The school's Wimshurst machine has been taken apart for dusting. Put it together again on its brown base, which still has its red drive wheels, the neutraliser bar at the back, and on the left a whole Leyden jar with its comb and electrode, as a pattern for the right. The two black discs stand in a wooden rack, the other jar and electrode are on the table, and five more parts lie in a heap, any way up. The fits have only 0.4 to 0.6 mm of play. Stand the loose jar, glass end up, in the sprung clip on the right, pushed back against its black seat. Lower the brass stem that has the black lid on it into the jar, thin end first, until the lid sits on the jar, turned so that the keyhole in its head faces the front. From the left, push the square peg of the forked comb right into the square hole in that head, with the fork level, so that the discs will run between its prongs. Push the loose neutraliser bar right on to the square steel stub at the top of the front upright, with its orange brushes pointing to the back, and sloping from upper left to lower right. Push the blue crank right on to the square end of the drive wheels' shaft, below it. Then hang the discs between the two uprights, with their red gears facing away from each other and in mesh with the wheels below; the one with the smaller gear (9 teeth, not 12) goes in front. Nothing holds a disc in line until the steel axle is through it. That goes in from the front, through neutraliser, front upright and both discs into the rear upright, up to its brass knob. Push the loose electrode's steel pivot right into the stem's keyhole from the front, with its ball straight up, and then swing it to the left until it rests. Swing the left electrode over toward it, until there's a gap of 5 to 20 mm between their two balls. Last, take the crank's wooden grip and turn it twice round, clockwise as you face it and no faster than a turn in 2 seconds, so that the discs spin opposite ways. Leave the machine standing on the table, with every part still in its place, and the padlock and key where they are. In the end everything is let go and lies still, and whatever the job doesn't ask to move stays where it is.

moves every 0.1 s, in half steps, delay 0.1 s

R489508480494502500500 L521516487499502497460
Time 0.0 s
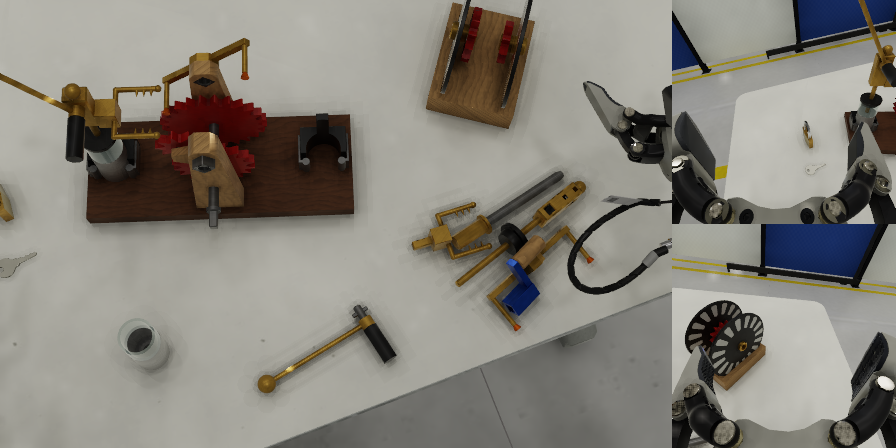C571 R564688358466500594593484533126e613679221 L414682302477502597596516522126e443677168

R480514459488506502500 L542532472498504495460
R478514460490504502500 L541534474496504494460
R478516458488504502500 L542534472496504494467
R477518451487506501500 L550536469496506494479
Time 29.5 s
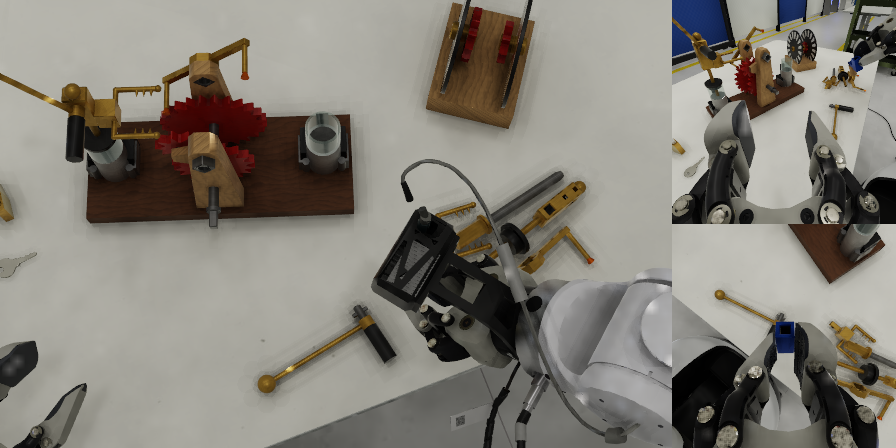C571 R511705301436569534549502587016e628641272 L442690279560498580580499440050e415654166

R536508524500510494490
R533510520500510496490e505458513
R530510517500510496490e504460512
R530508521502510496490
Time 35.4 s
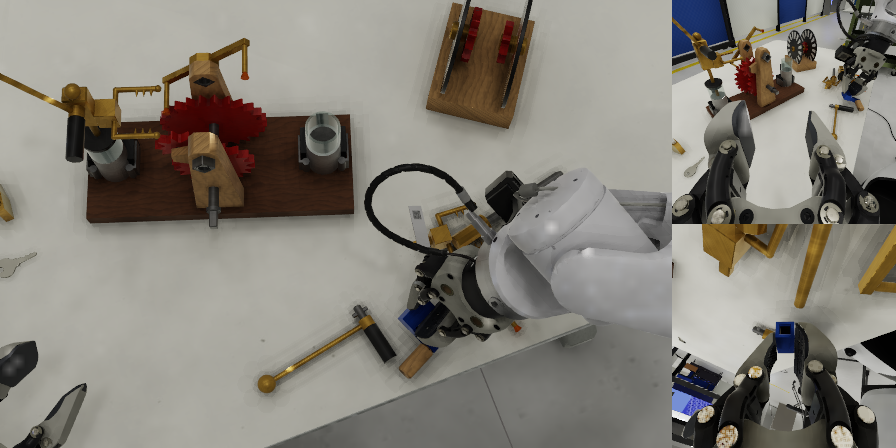C571 R514729305457590505569536437016e616645279 L442690279560498580580499440050e415654166

R500506500
hold
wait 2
R498500499500500500515
R500500500500500500515
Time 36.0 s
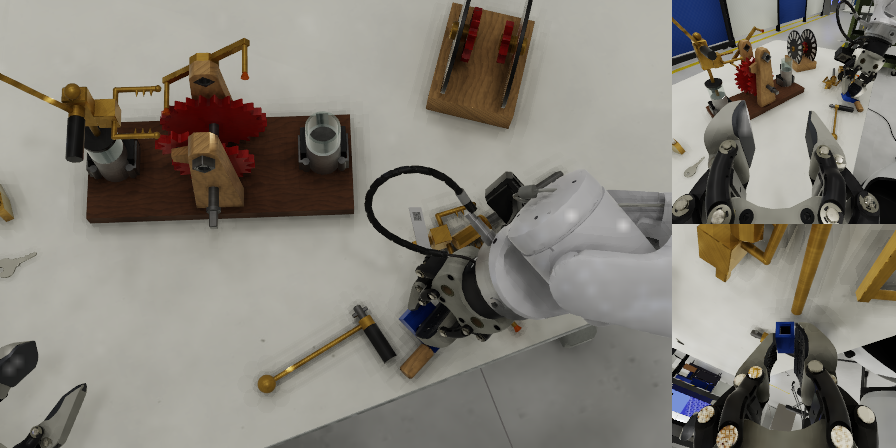C571 R514730305457590505569536437016e615644280 L442690279560498580580499440050e415654166

R500500500500500500513
hold
hold
hold
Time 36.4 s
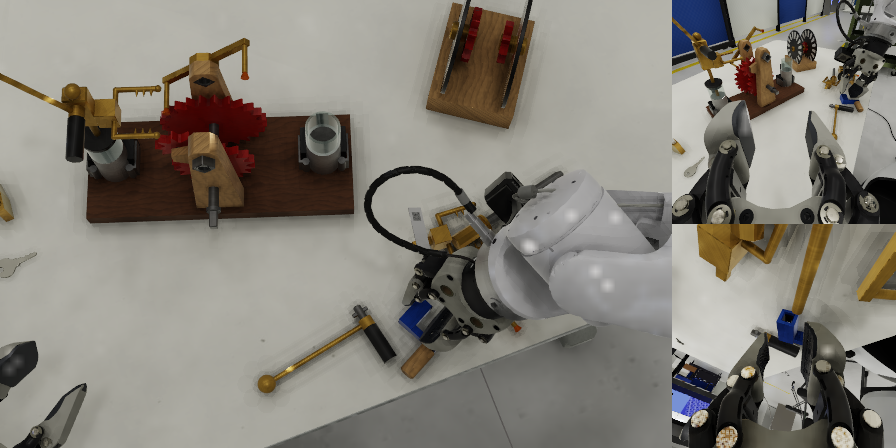C571 R514730305457590505569536437030e616644280 L442690279560498580580499440050e415654166

R513474501 L526508506491500507481
R525450502503500499500 L551518513483500515481
R534446518515496495500 L569516511480504516488
R532456526522490494500 L572520510479504515500
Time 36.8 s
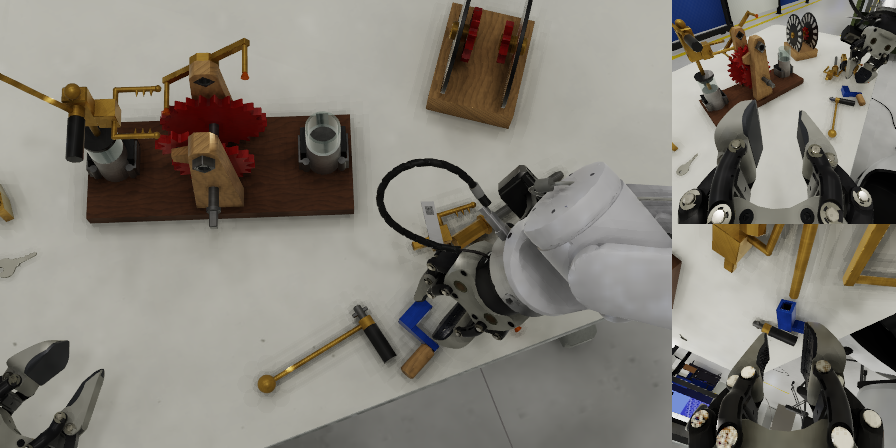C571 R516725305457590505569536437030e618642280 L447692281559507580581499441034e414654166

R527468524520490493500e518462503 L561514510484504513500
R526476522520492493500e514462504 L560512512486504514500
R526476526525490491500 L567516517482502516500
R522480524523492492500 L564508514484504513500
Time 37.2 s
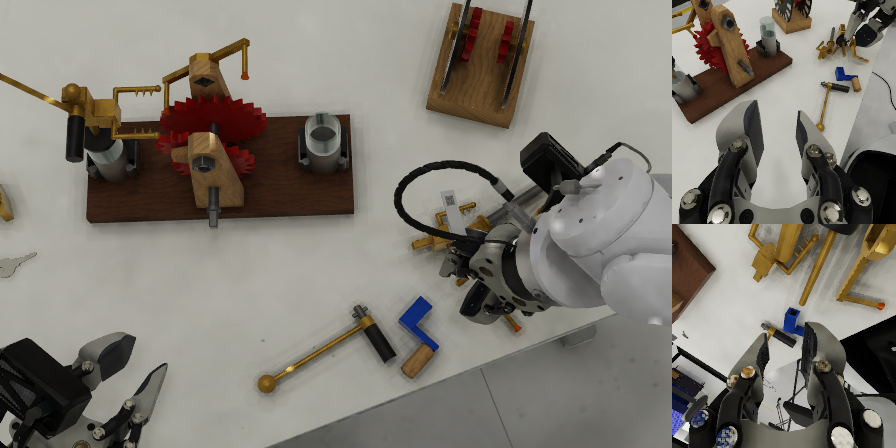C571 R522719310461591516574542448030e622635280 L459696283559526577580500439032e414654167

R521480522523492492500 L564506514484504513500
R527480524524490490500 L566514519482502516500
R524482521520490493500 L565508516486504512500
R524482521520492493500e512472498 L565506516485504511500
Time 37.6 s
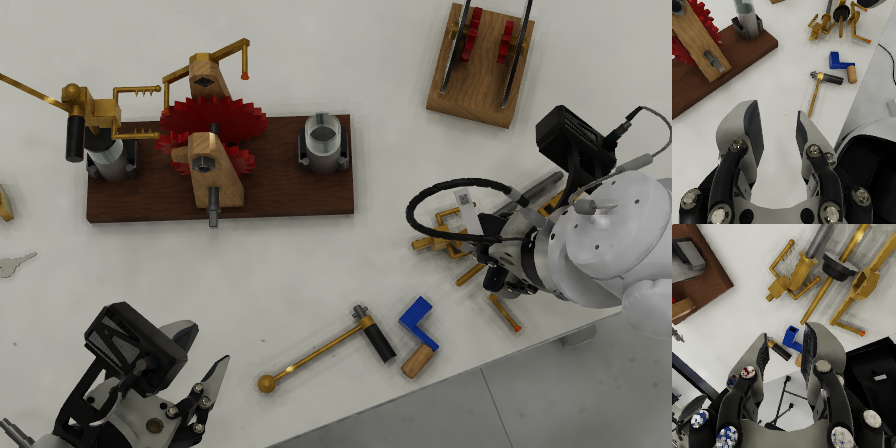C571 R527714317465588532581545463030e626632278 L473701286555546570578501438032e417660173

R525480523523490492500e512470498 L568512518481502514500
R523480523523490492500 L567504517486504512500
R523480523520492493500 L566506519486504512500
R525480523523492492500 L568512520483502515500
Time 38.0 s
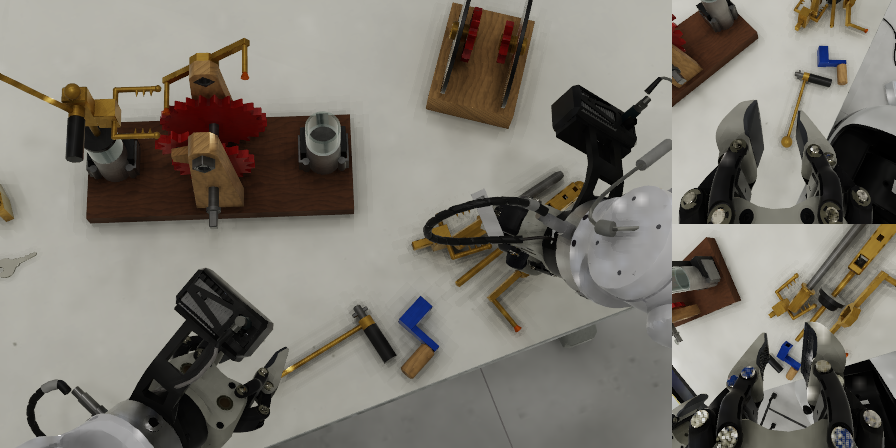C571 R532710321467584543585546476030e628627277 L485704289550561562577501437032e422666182

R524482521521492491500 L564508518484502513500
R523484518521492491500 L566510519484504513500
R525480523525490493500 L568514520482504516500
R524482521520492493500e512478492 L566510519486504514500
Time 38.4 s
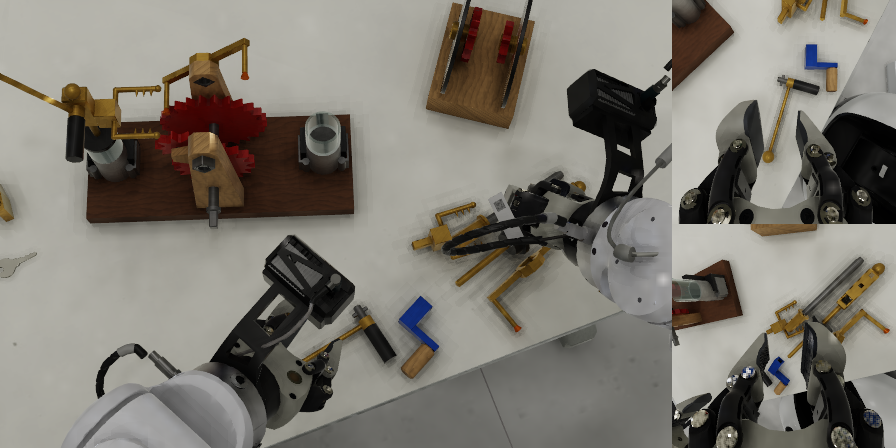C571 R536706327468577555589544489030e631625275 L497708292542575551577501436032e430672195

R524484521518492492500e511478494 L565510521486504512500
R523476527525490493500 L568518520481502514500
R524482521520492493500 L566514519484502513500
R528480522524492490500 L554524522491502507500
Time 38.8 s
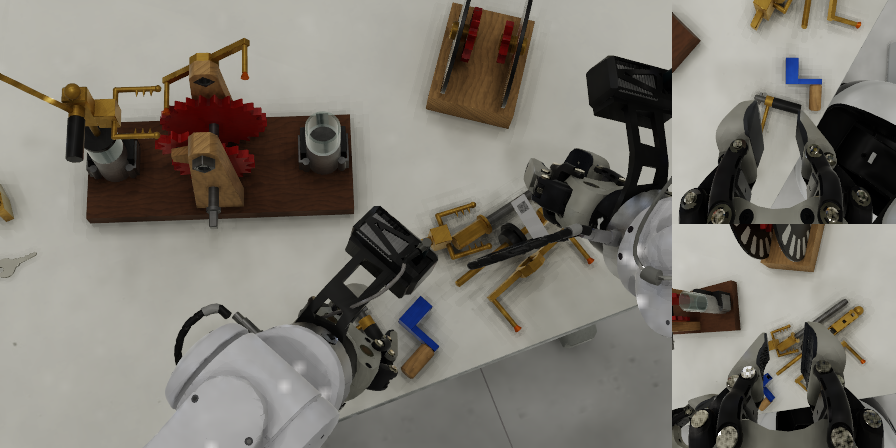C571 R541702332468569565591540502030e634622273 L509712295534585540576501435032e440675209

R531474530531488489500 L541540526496502505500
R534474534532488490500 L524528516
R536474532531488489500 L511506505
R537474535532488490500 L503498503
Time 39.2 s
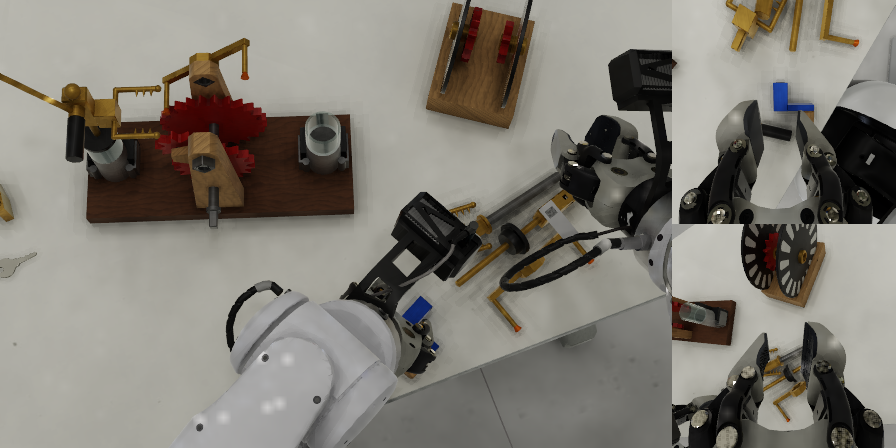C571 R546696339466556576593531519030e637621270 L516717299532587537575501434032e447675216

R539474536532490490500
R542476535531490487500 Le490492509
R537476535531490489500 Le490492509
R526486522518496494500 L496500500
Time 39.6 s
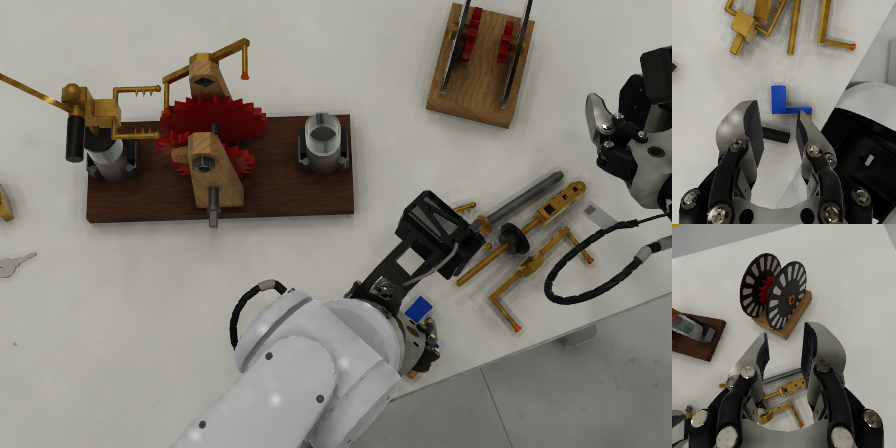C571 R553690346462539584592517534030e640620266 L517717299532587537575501434032e447675217

R521490517515496495500
R518484518518494494500
R525488519516496494500
R517488516513496495500
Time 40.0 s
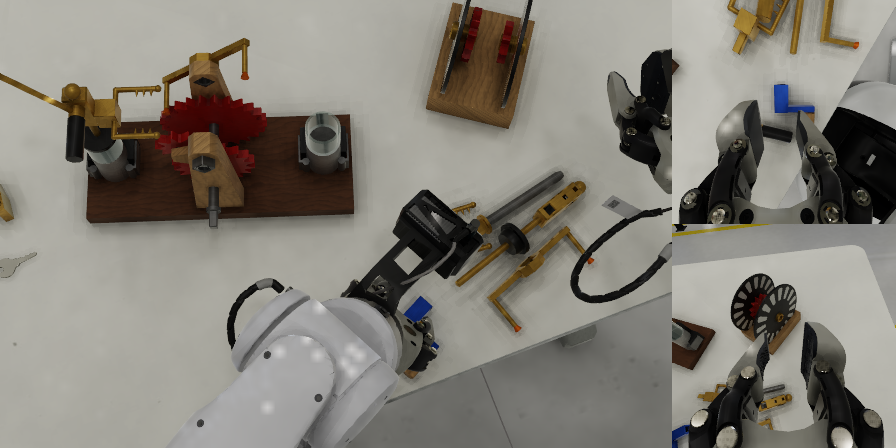C571 R557688350459530586591509540030e642620264 L516717299532587537575501434032e446675217

R513494510508498497500
R510494508507498499500 Le490492509
R511492509510498498500 Le490492509
R513492510510498498500
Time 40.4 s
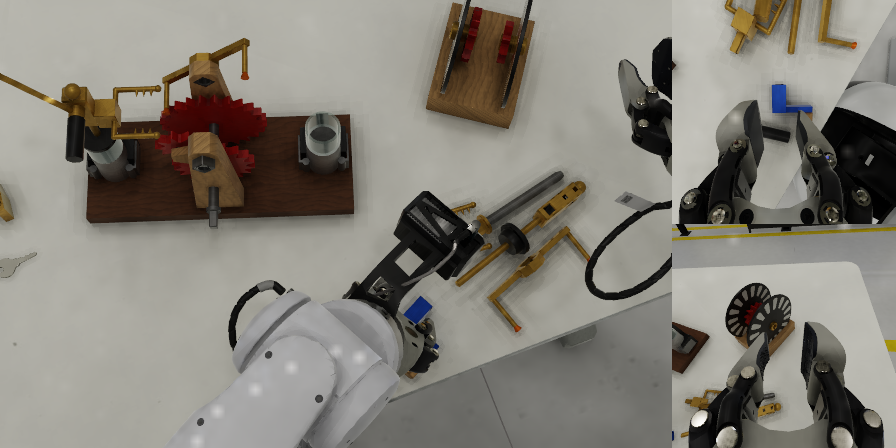C571 R559686352458525587590504543030e642619263 L516717299532587537575500434032e445674217

R513494510508498497500
R511496509506498496500
R507498505
R504498502
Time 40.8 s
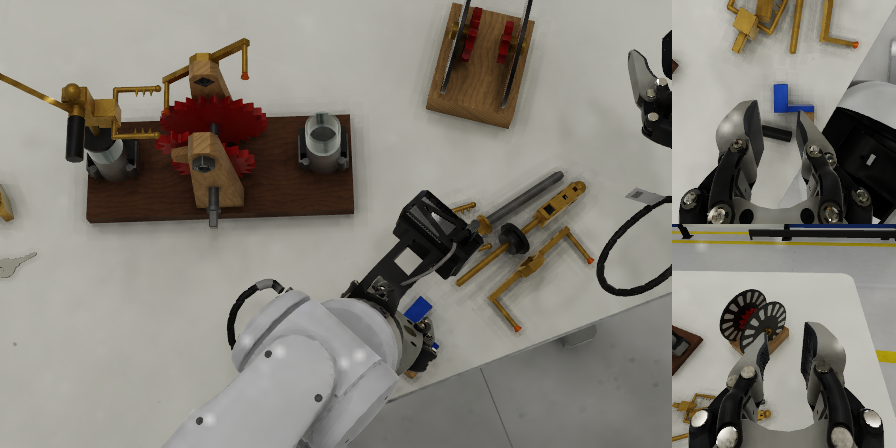C571 R560684354456521588589500545030e642619263 L516717299532587537575501434032e445674218

hold
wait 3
L508518506
L512530512
L512526507499500502500
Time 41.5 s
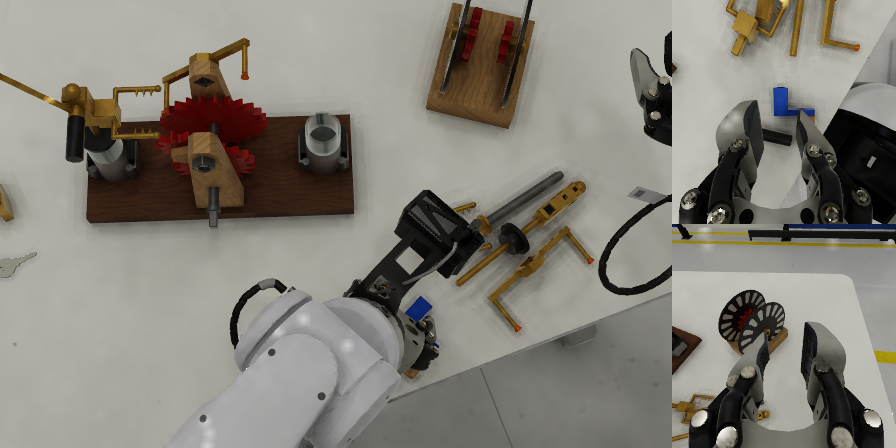C571 R561684354457521588590499544030e642619263 L517718300532587538575501434032e445674218

L510520508
L511520509
L510520508501500503500
L508514506
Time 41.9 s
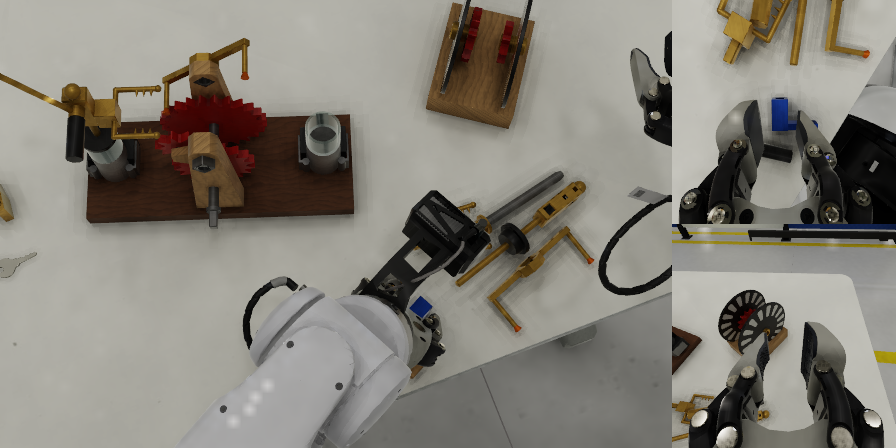C571 R561684354457521588590499544030e642619263 L519723302531587538575502434032e448674219

L507512505
L506514507
L506514507
L507514505
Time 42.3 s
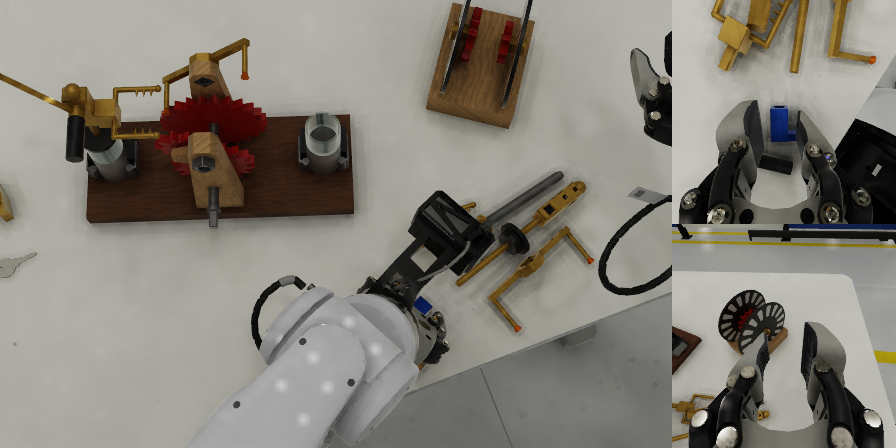C571 R561684354457521588590499544030e642619263 L520726303531587538575502434032e450674220

L505508504
L504504502
hold
hold
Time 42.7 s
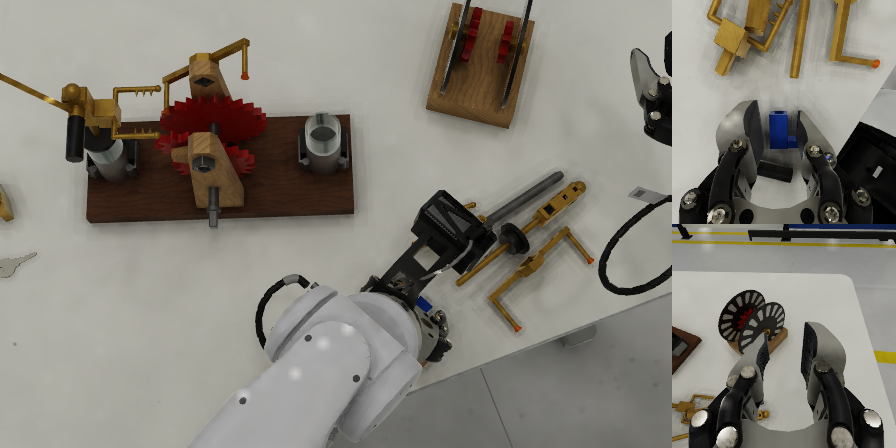C571 R561684354457521588590499544030e642619263 L520727303531587538575502434032e450674221

hold
L500500500500500500468
L500500500500500500468
L500500500500500500482
L500500500500500500484
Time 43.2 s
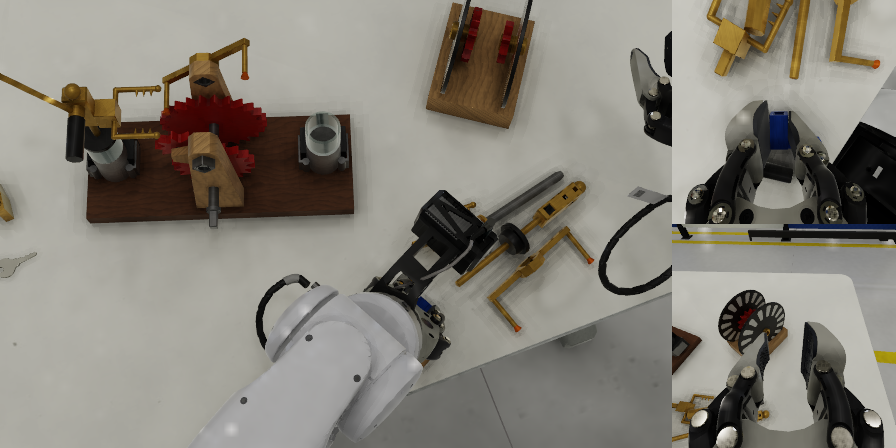C571 R561684354457521588590499544030e642619263 L520727303531587538575502434017e450674221

L500500500500500500484
L500500500500500500484
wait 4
L500480500
L500458500
L474446506501488498490
L442452508501474498490
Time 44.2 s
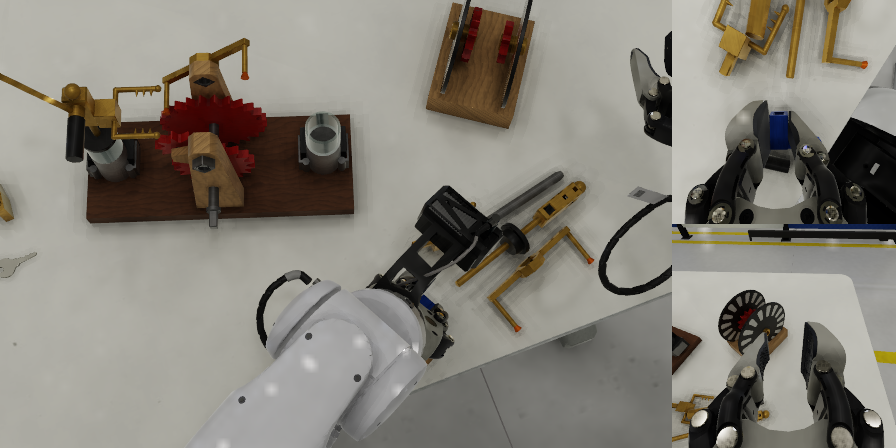C571 R561684354457521588590499544030e642619263 L520722303530587538576502435017e450674221

L425472508500470500490
L427486504500470500490
L446494504500478500490
L447494502500478500490
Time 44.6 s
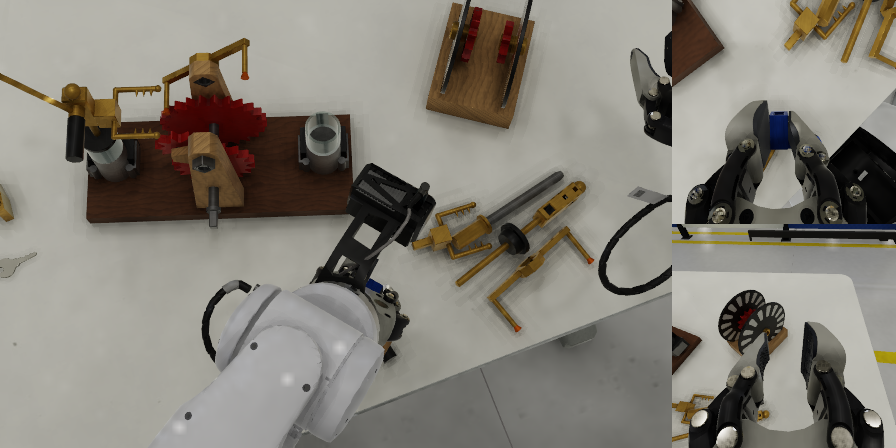C571 R561684354457521588590499544030e642619263 L507717305522587544588502452017e445674217

L435492505500472500490
L446494504500478500490
L447494502500478500490
L436492504499472497490
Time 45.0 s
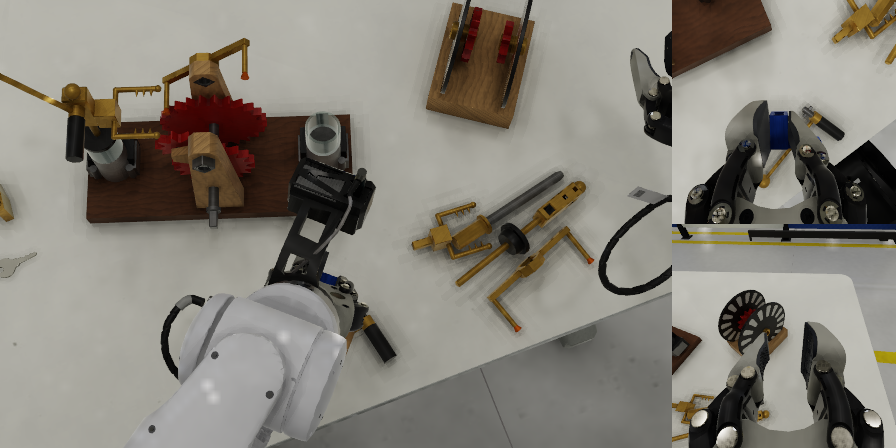C571 R561684354457521588590499544030e642619263 L497715307515587547595501468017e442674214

L445494503500480500490e475492492
L445494503500480500490e474490494
L435490505500472500490
L446490506500478500490
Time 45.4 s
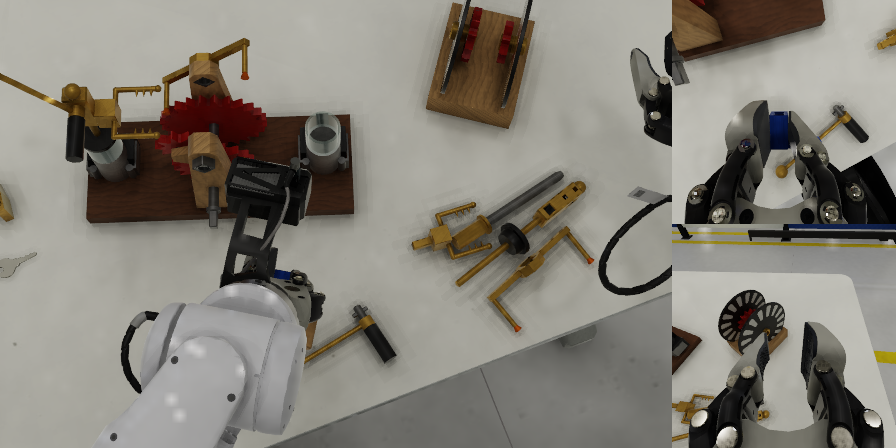C571 R561684354457521588590499544030e642619263 L486714308507587549599500485017e439674212

L456494506500484500490
L456494508500482500490
L456494508500482500490
L463496506500484500490
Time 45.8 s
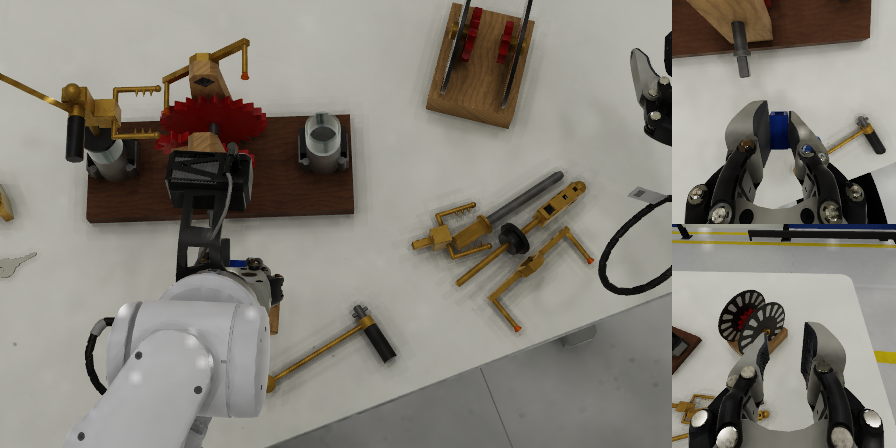C571 R561684354457521588590499544030e642619263 L477712310500587550600500499017e437673211

L477498503500490500490e482488506
L488500508e484486513
L489500517
L490500518
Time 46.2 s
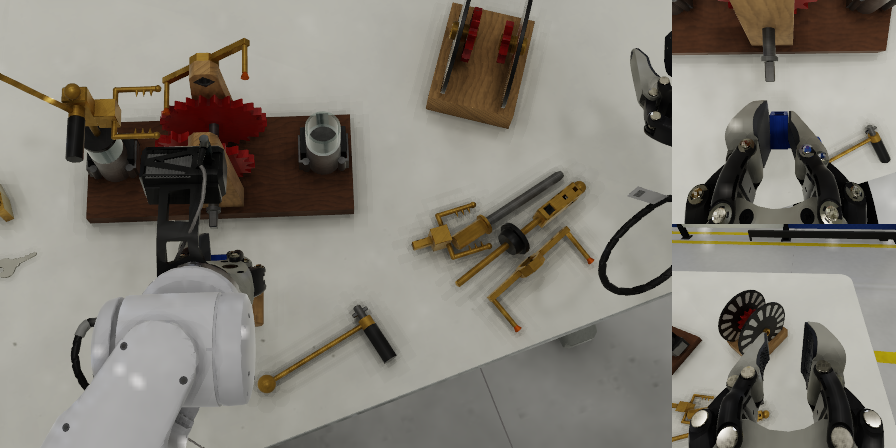C571 R561684354457521588590499544030e642619263 L473712312498587549600500505017e435671212

L498498516
L498496516500498500490
L498496516
L499498513
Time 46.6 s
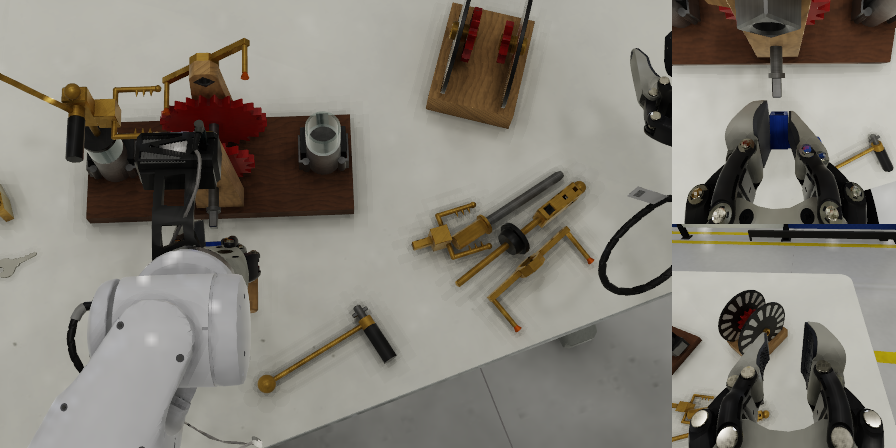C571 R561684354457521588590499544030e642619263 L472712315497587549600500506017e436671215

L499498508e492490510
L498498504e491492507
L496498500
hold
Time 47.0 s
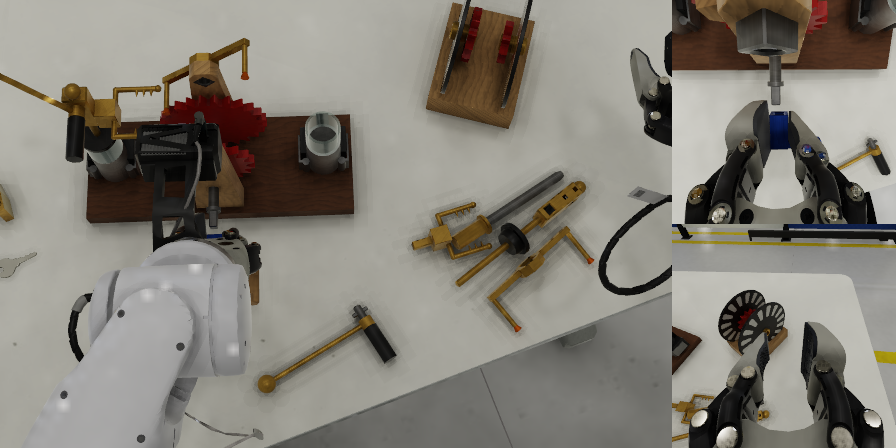C571 R561684354457521588590499544030e642619263 L472711316497587549600500506017e435670216

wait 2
L497496503
L496494505501498498490
L497496507
L499498508
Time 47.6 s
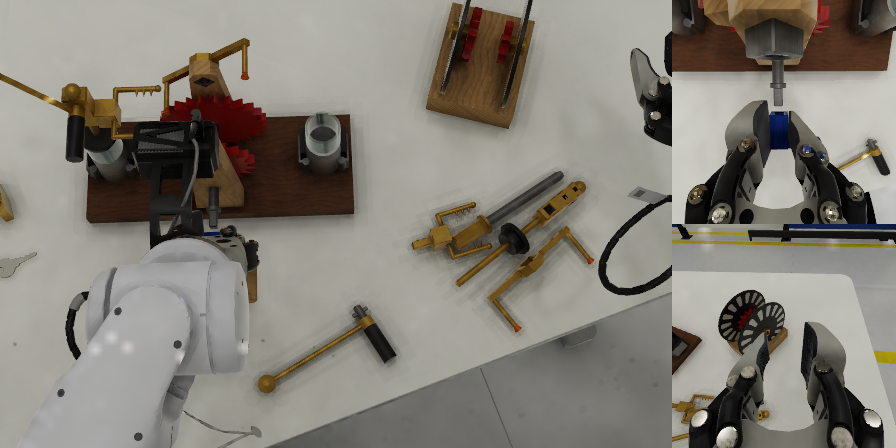C571 R561684354457521588590499544030e642619263 L472711317497587549600500506017e435669217

L501498507
L504498506
L502500505e492490510
L502500505e490490509
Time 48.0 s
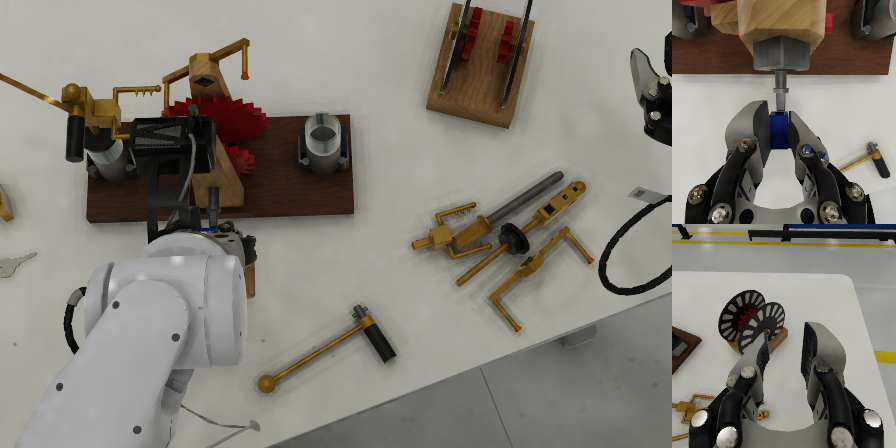C571 R561684354457521588590499544030e642619263 L472711318497587549600499507017e435669217

L496498505
L498500504
L498500504
L500498506
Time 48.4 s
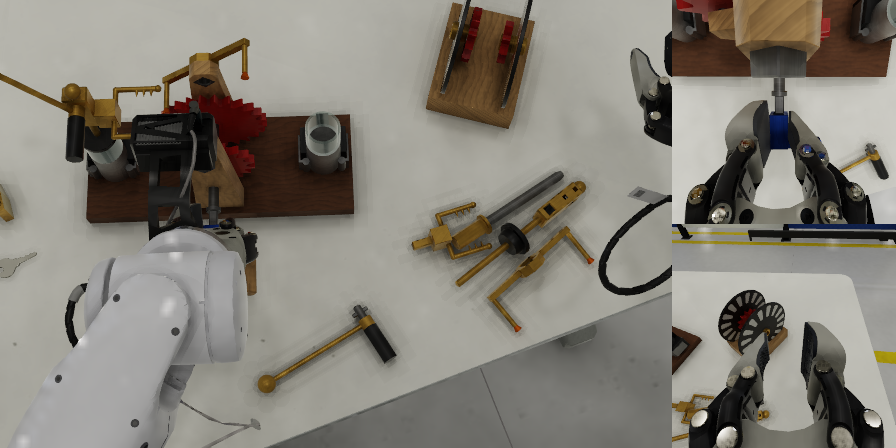C571 R561684354457521588590499544030e642619263 L471711318497587549600499507017e434668218

L501498507
L501498507
L501498509
L500496511
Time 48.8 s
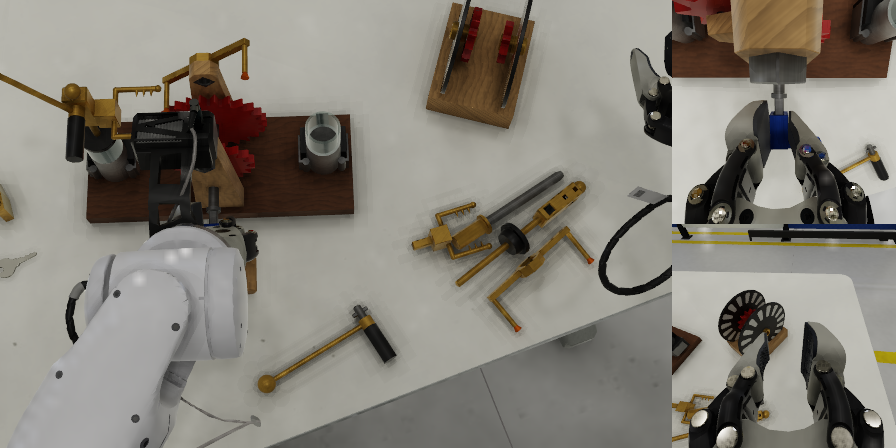C571 R561684354457521588590499544030e642619263 L471711319497587549600499507017e434668219

L499496513e495490513
L499496513e495488513
L499496513
L499496513
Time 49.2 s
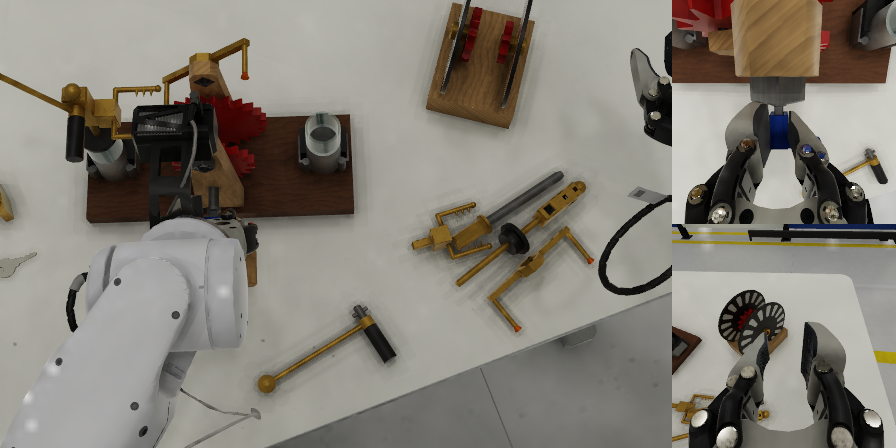C571 R561684354457521588590499544030e642619263 L471711321497587549600499507017e434666221

L499496513
L500496511
L499496508
L500496506
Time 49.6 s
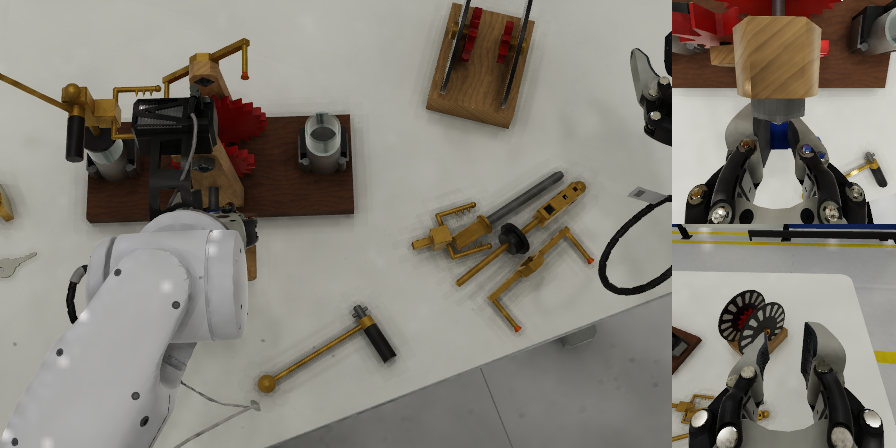C571 R561684354457521588590499544030e642619263 L471711322497587549600499507017e434666222

L500496504
L500496504
L498496504
L498496504
L498496504
L498498504
L499498502
hold
L499498502500500500514
L498500499500500500509
L498500499500500500507
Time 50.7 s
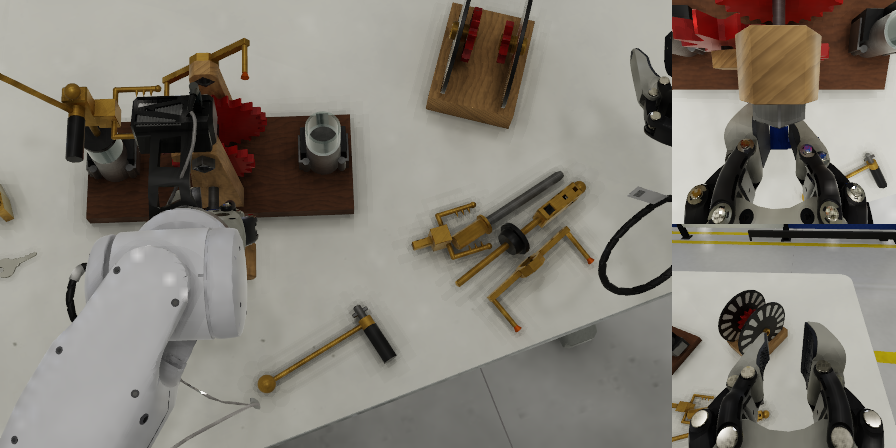C571 R561684354457521588590499544030e642619263 L471710323497587550600499507022e434666222

L502506494
L503508493
L503508493
L502506494
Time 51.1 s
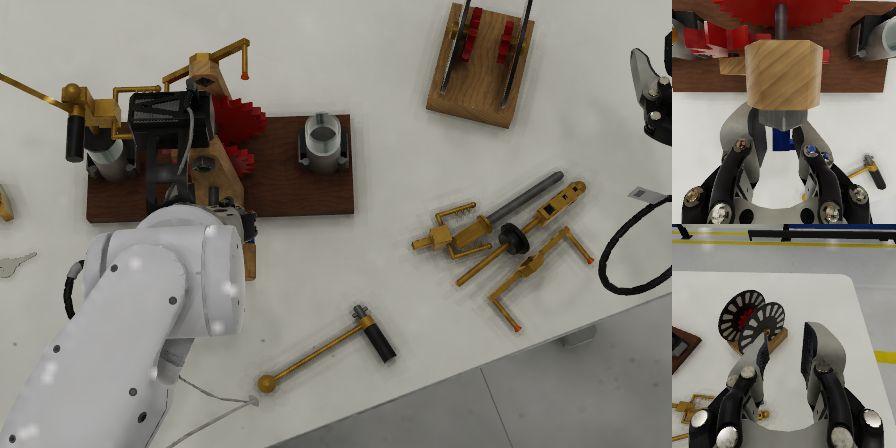C571 R561684354457521588590499544030e642619263 L471710323497587550600499507025e434666222

L502504496
L502504496
L501502498
hold
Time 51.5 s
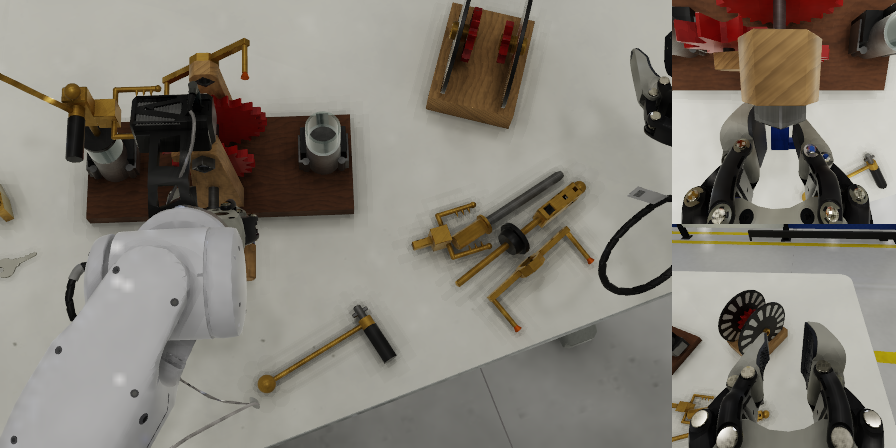C571 R561684354457521588590499544030e643620262 L471711323497587549600499507025e434666222

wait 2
Re506522485
Re512538472
R507506499e511544468
R506512496e510546465
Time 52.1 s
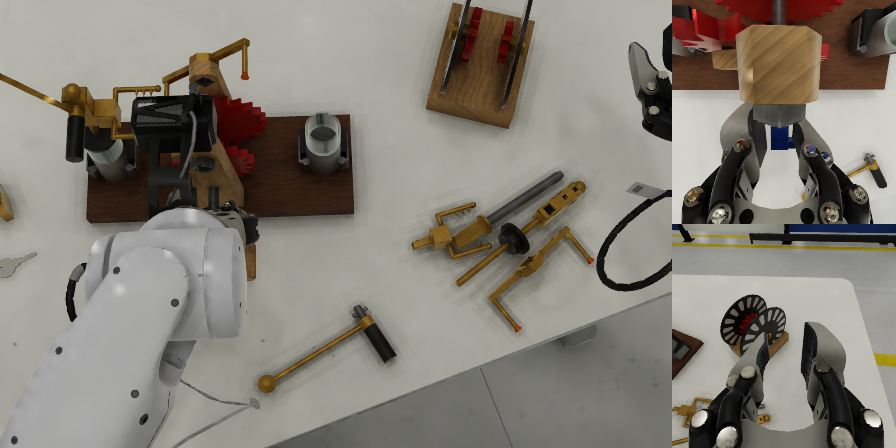C571 R560683355456519588589499545030e644623260 L471711322497587549600499507025e434666222

R509516495e511550459
R511516494e511562448
R513516495e510578435
R517516496499500493500e507594421
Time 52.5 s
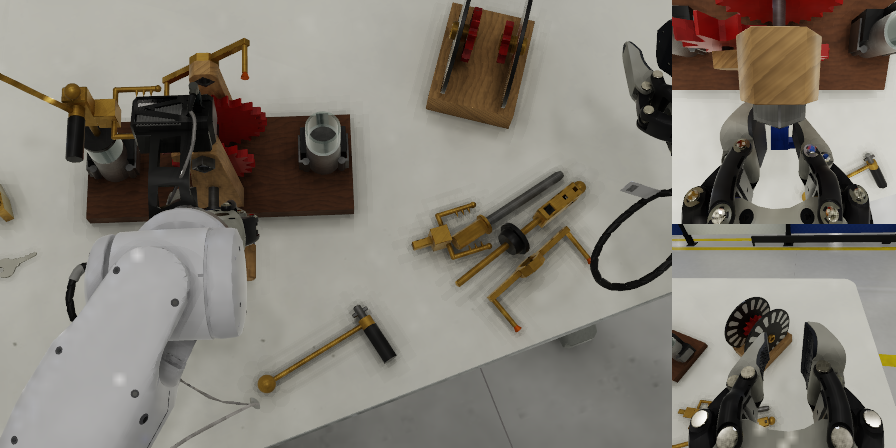C571 R558682354455518588589502545030e644628257 L471711322497587549600499507025e434666222

R525516497499502493500e503610408
R533516499499504493500e499624393
R543516501499506491500e491636381
R556518502499510491500e483646369
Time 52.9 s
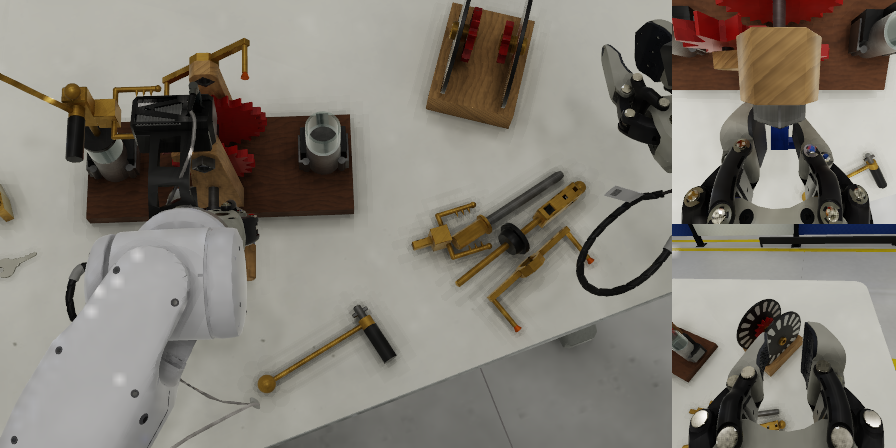C571 R553682353452518586587503549030e644634255 L471711322497587549600499507025e434666222

R571520506498512488500e475652357
R588524508496516488500e466656347
R606528511497520486500e456658341
R623534512496524483500e447656337
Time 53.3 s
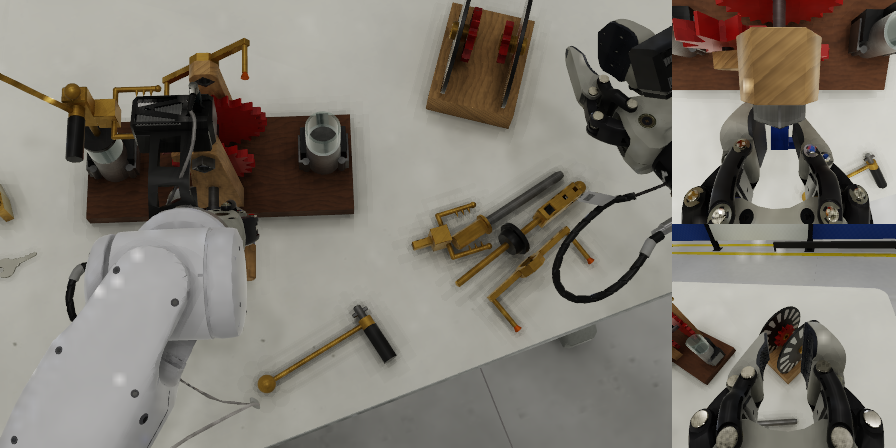C571 R544679352446515583584505554030e641645251 L471711322497587549600499507025e434666222

R637540514495526481500e437652335
R647548516494530478500e428644336
R656554515492532477500e416634342
R659560514492532477500e411622350
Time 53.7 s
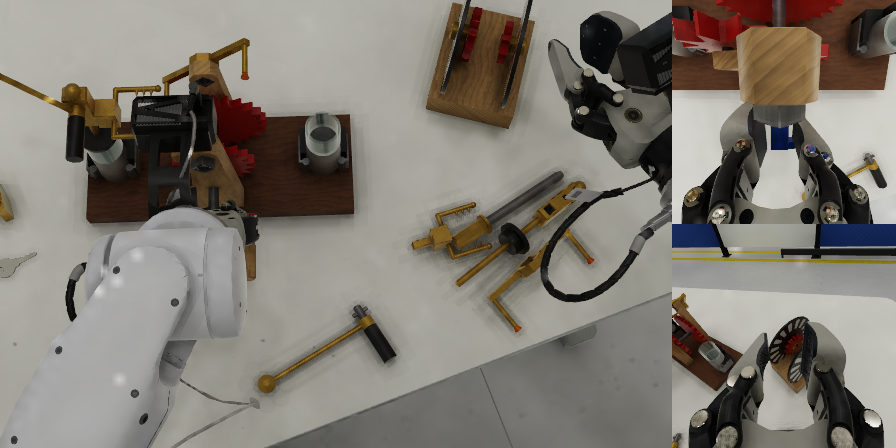C571 R541676352443512582582506556030e634659243 L471711322497587549600499507025e434666222

R656564511490532476500e405606363
R648568508488530478500e405588380
R635570504487528479500e410568400
R619566500487524484500e424548423
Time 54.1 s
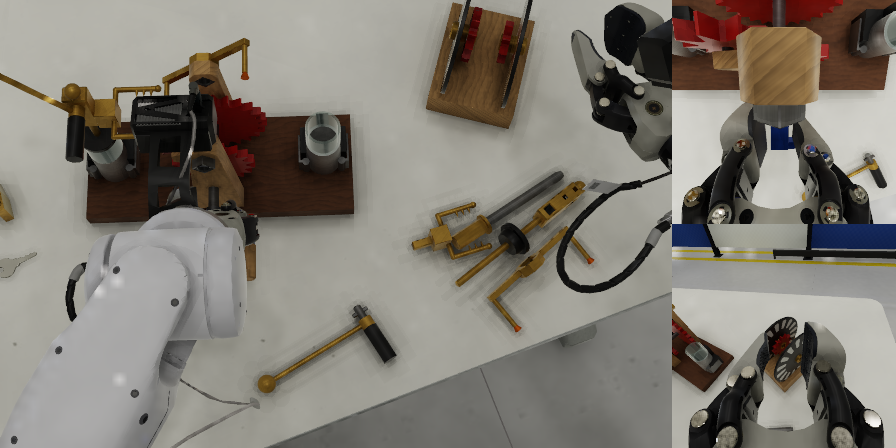C571 R547676354447512584585503553030e620675231 L471711322497587549600499507025e434666222

R606562496486520486500e442528441
R601562497488520482500e460516451
R602566495488520482500
R603572493485520483500
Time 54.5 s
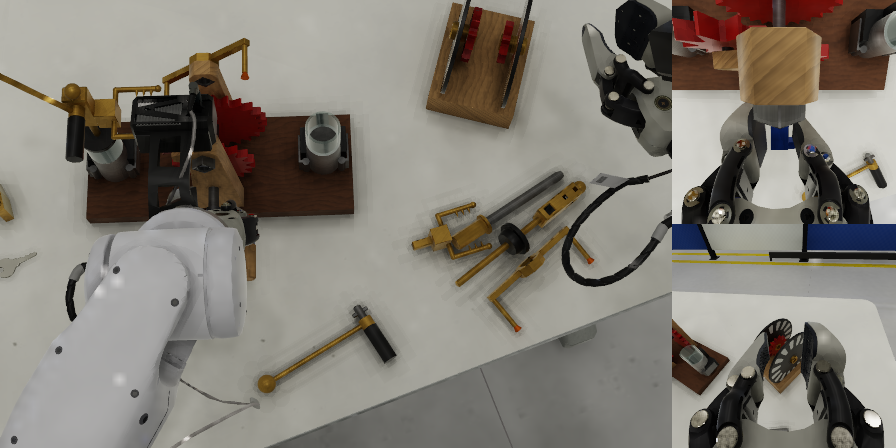C571 R548675355448511585585503552030e606682226 L471711322497587549600499507025e434666222

R603574491484518480500
R574560488486512486500
R548542490493508491500
R528526494495506496500
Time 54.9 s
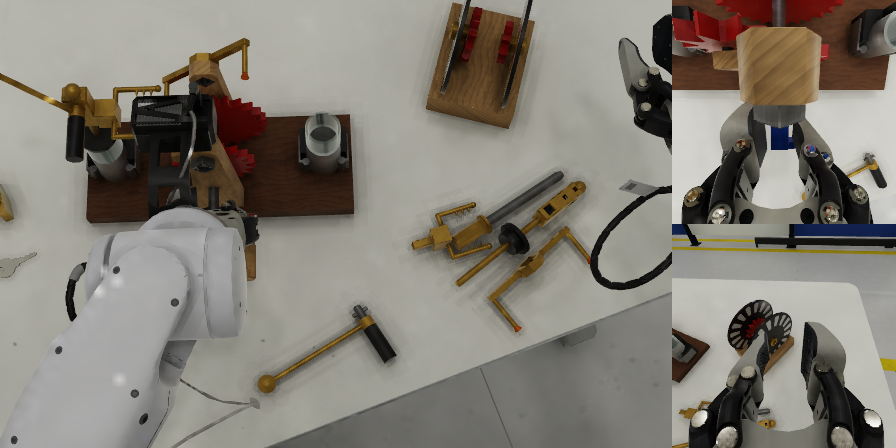C571 R557681355454518587588500547030e607682223 L471711322497587549600499507025e434666222

R515516495
R510508498
R505504498
hold
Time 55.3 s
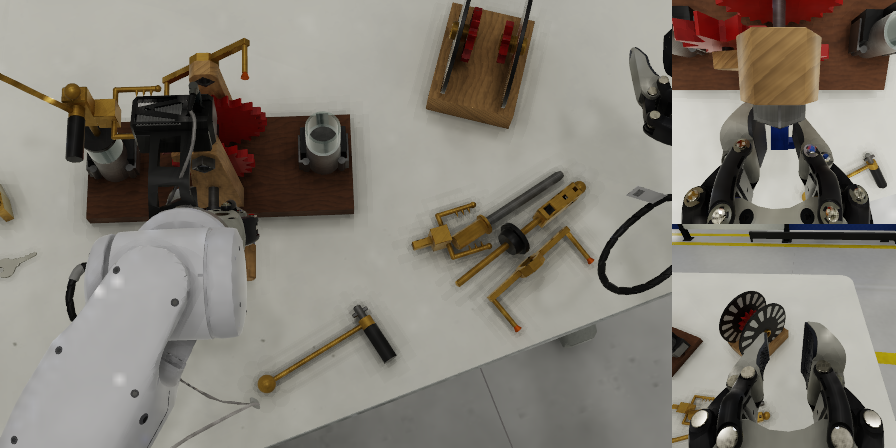C571 R561684354456520588589500545030e607682221 L471711322497587549600499507025e434666222

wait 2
L500478485
L501454472
L524450469504510500500
L543456470507520499500
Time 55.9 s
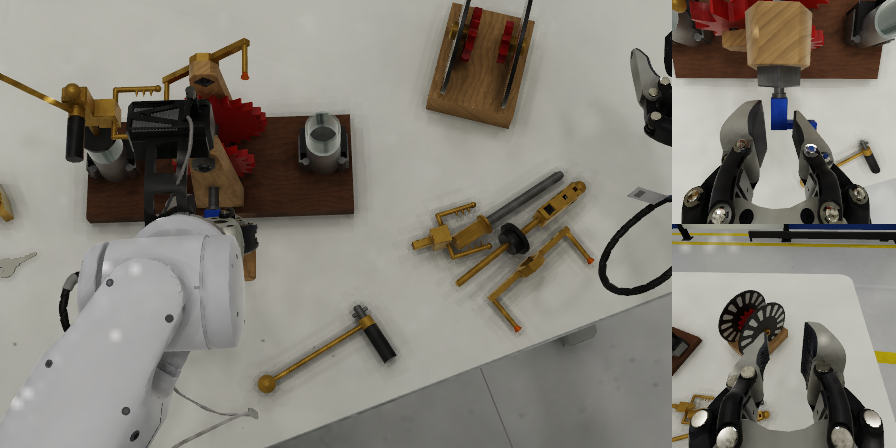C571 R561684354456520588590500544030e607682221 L472705319498587549600499506025e432665221

L536478476503516499500
L544500484503520499500e490494498
L564512488505530498500e496498500
L549508492504522500500
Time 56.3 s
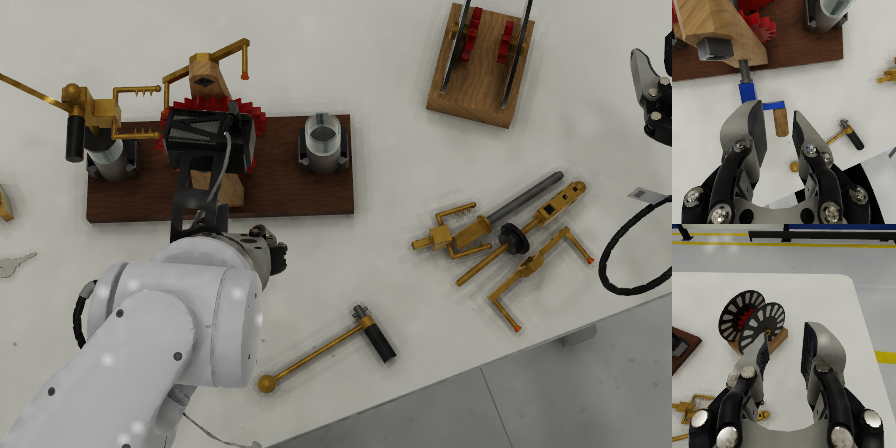C571 R561684354456520588590500544030e607682221 L481702314507586551600498490025e430665219

L549508492504522500500
L567510489505530498500
L555510488503522497500
L554510490503522497500
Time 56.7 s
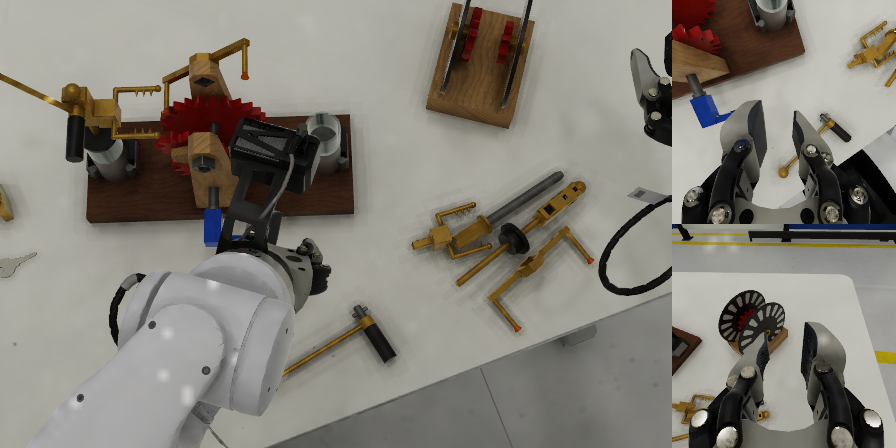C571 R561684354456520588590500544030e607682221 L491704312516584552596498473025e430665219

L567510489506530496500
L554510490503522497500
L552512489503520497500
L567512489505528498500
